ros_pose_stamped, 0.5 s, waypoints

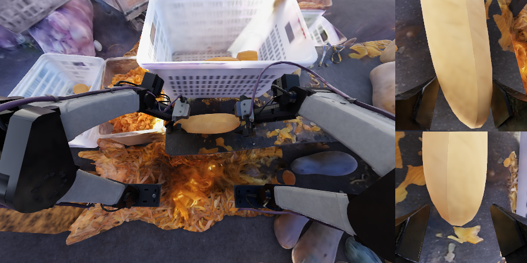R 284 -152 87, 10 77 -63, 97 7 23, 87. L 278 44 65, -12 -85 -51, -99 17 -4, 70. Camera 74 1 564, 32 0 -95, 1 -100 0
right_pose: {position: {x: 0.2835, y: -0.1524, z: 0.0866}, orientation: {x: -0.578, y: -0.695, z: -0.360, w: 0.231}}
right_gripper: {position: 0.0866}
left_pose: {position: {x: 0.2776, y: 0.0437, z: 0.0649}, orientation: {x: 0.554, y: -0.670, z: 0.332, w: 0.367}}
left_gripper: {position: 0.0705}

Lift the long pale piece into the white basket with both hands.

right_pose: {position: {x: 0.2851, y: -0.1325, z: 0.0597}, orientation: {x: -0.576, y: -0.695, z: -0.360, w: 0.238}}
right_gripper: {position: 0.0870}
left_pose: {position: {x: 0.2806, y: 0.0469, z: 0.0602}, orientation: {x: 0.555, y: -0.672, z: 0.329, w: 0.363}}
left_gripper: {position: 0.0637}
